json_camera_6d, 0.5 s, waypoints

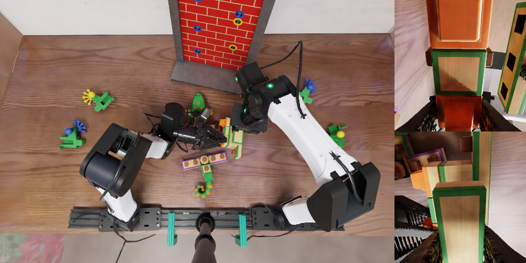R 131 -11 758, -17 32 93, 97 21 11, 31. L 80 32 801, 98 19 9, 16 -35 -92, 30. Camera 873, -1 -34 -94
{"right": {"position": [0.131, -0.011, 0.758], "rotation": [0.161, -0.925, 0.345, 0.972, 0.209, 0.108], "gripper": 0.031}, "left": {"position": [0.080, 0.032, 0.801], "rotation": [0.146, -0.918, 0.369, 0.157, -0.347, -0.925], "gripper": 0.030}}

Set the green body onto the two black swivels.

{"right": {"position": [0.129, -0.010, 0.765], "rotation": [0.156, -0.925, 0.347, 0.974, 0.202, 0.100], "gripper": 0.021}, "left": {"position": [0.080, 0.034, 0.802], "rotation": [0.151, -0.919, 0.365, 0.155, -0.342, -0.927], "gripper": 0.020}}
